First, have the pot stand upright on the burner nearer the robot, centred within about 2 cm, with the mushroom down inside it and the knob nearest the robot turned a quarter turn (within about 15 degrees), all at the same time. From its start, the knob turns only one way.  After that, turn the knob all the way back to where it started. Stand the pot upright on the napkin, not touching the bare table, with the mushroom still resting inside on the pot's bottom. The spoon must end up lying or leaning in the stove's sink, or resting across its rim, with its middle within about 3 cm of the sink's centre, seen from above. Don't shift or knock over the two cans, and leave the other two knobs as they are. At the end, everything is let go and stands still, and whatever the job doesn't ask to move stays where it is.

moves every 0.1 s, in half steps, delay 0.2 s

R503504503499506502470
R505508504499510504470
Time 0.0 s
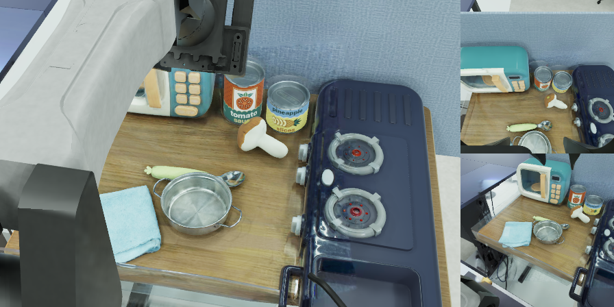C547 R495608384514566574598499482073

R510514508499520510484
R514522513497528514505
R519532517494538517500
R523540519493546521500
R527540520495550521500
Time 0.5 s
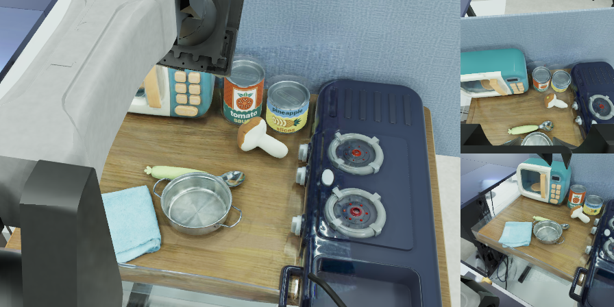C547 R496609385518567573596504473042

R529538521495554521500
R531536521497554522500
R531536519496556524500
R530540517494556523500
R528540516494556523500
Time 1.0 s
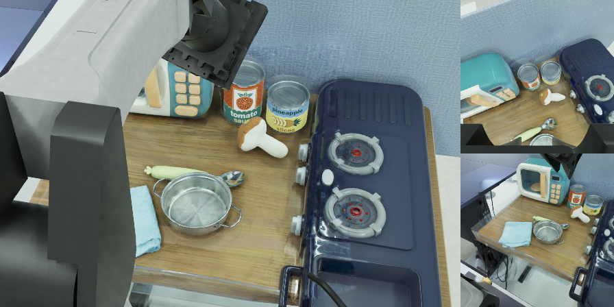C547 R501616388529572564583515446042

R526544515493554525500
R527544514493554525500
R528542516494554523500
R526542515494554523500
R526542517494554523500
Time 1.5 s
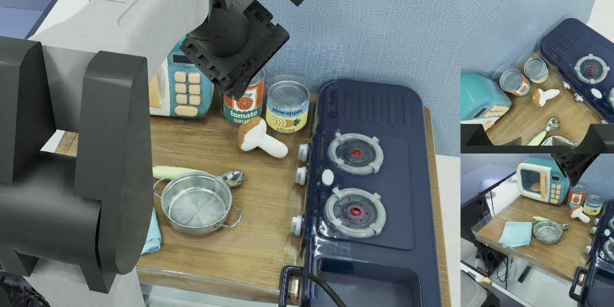C547 R505622391536578551559523423042

R526544515492556523500
R526544515494556523500
R526546515494554523500
R526546515494554523500
R524546517494554523500
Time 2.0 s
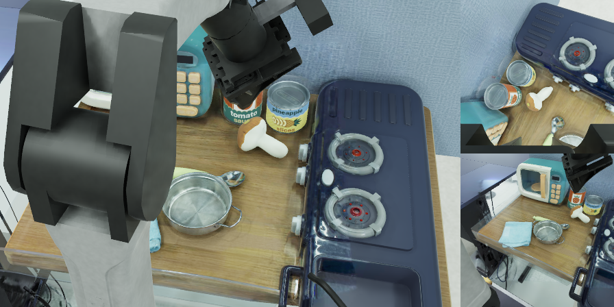C547 R509629394538585536528526408042

R522546516494554523500
R522546516494554523500
R522546516494554523500
R521548518494554523500
R519548517495554526500
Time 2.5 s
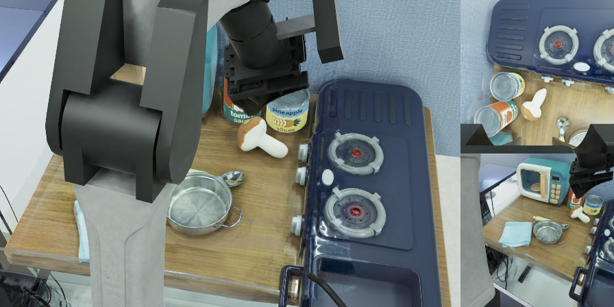C547 R514635397536591521494525403042

R517550518495552526500
R514548515495550526500
R510544514496546524500
R507538511495538520500
R505536510496532518500
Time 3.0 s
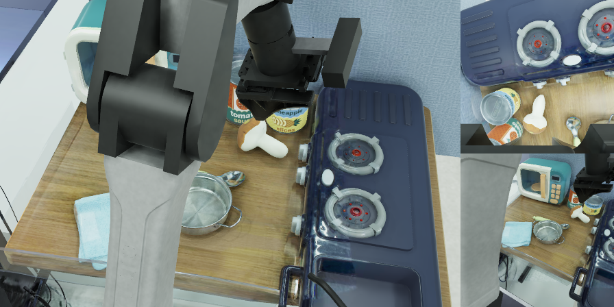C547 R518641400529595509462520410042

R506534508494528517500
R505536504494526517500
R504534501495520515500
R502534501493520514500
R501534503493520514500
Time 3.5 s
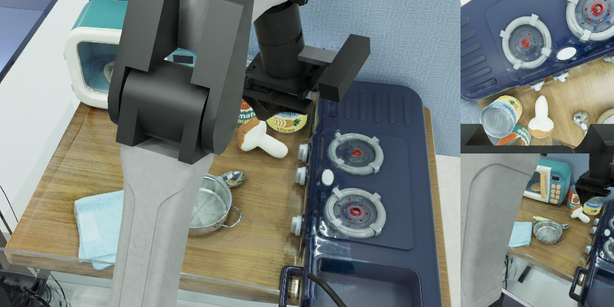C547 R520643402524597505447517417042

R501532503494516513500
R501530498494512511500
R500526494493508508500
R498524493494506506500
R498524493494504506500
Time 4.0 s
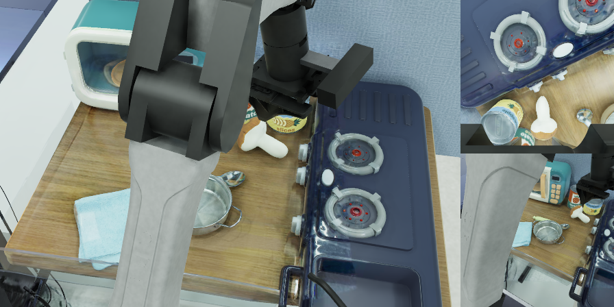C547 R520645403521598503440515421042

R498526493494504506500
R498524493494502506500
R498516495496502505500
R497508497
hold
